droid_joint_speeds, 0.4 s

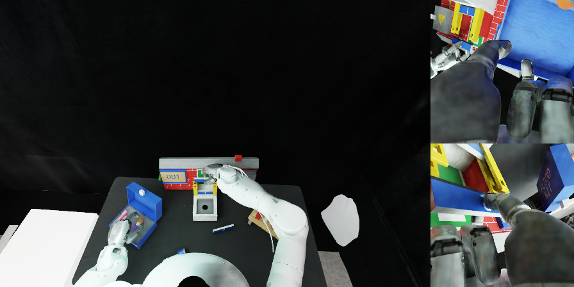R joints 100 -22 -16 68 -69 8 -16, 600 7 208, 5 35 -94, -100 -1 -6, 8, tips -46 -83 194, -44 -98 193, -26 -72 102, -8 -80 92, 10 -88 83. L joints -27 -56 89 114 -109 -36 -10, 393 313 146, 69 -44 -58, 70 62 36, 25, tips -44 80 192, -44 114 192, -23 77 100, -6 82 91, 13 89 80. Camera -47 -36 1183, 68 -1 -73, 2 -100 3

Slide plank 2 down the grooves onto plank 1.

[0.00, 0.00, 0.00, 0.00, 0.00, 0.00, 0.00, 1.00, 0.000, 0.000, 0.000, 0.000, 0.000, 0.000, 0.000, 0.000, 0.000, 0.000, 0.000, 0.000, 0.000, 0.000, 0.000, -0.16, 0.26, 0.14, 0.07, 0.30, 0.10, -0.82, 0.75, 0.000, 0.000, 0.000, 0.000, 0.000, 0.000, 0.000, 0.000, 0.000, 0.000, 0.000, 0.000, 0.000, 0.000, 0.000]
